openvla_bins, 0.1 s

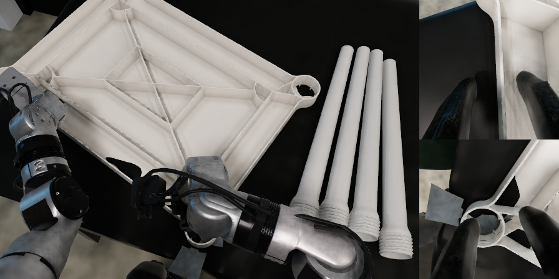R -39 117 639, -19 40 90, -12 -92 38, 36. L -345 -53 778, -47 -4 88, 59 -76 28, 35. Camera 714, 0 -42 -91

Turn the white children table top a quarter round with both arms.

131 128 128 130 130 115 129 128 126 123 127 128 128 129
